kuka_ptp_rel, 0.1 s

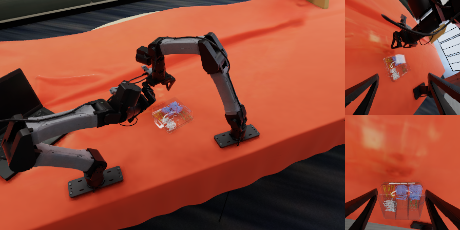R joints 39 119 102 -72 1 23, 316 -60 94, 2 0 -100, 26 -96 0, 98. L joints -75 48 35 -19 -29 -67, 153 59 205, 67 -59 -46, -16 -71 69, 98. Camera -594 234 872, 67 -27 -70, -37 -93 0

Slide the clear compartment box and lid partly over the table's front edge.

R: PTP_REL {A1 -0.34, A2 1.55, A3 2.02, A4 -2.16, A5 -0.70, A6 -0.63}
